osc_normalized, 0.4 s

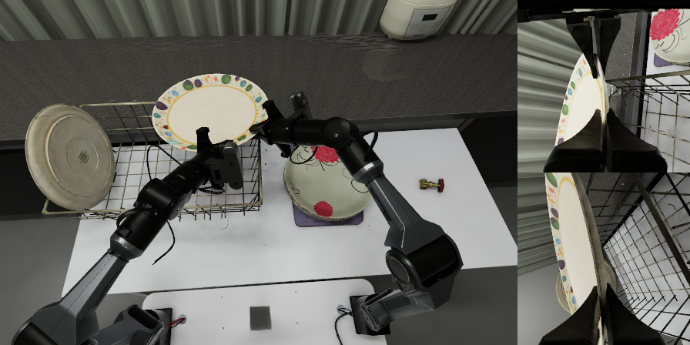R 410 -9 328, 47 73 -50, -41 -32 -86, 2. L 361 57 335, 78 -48 -40, -52 -13 -85, 3. Camera 4 5 865, 47 -3 -88, -6 -100 0

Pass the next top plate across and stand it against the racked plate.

[-0.004, 0.002, -0.002, -0.007, 0.001, 0.008, 0.56, 0.002, 0.004, 0.001, 0.000, 0.000, 0.000, 1.00]
